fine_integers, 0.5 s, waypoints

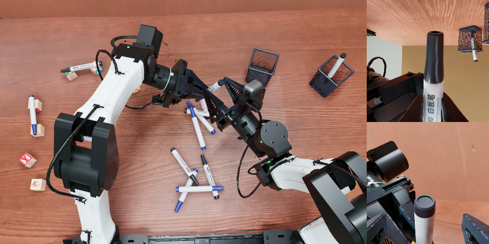R 365 -39 218, 81 58 11, 58 -76 -30, 65. L 374 -9 186, -16 -88 -44, 99 -17 -1, 13. Camera 29 32 896, 35 2 -94, -3 -100 -3
36463,-3944,21778,-17219,-2715,-17407,6529,37376,-895,18573,16868,14315,-10603,1341

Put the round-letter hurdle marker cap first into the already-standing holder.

36793,-3933,22267,-17130,-2601,-17467,6606,37363,-917,18841,16863,14245,-10601,0
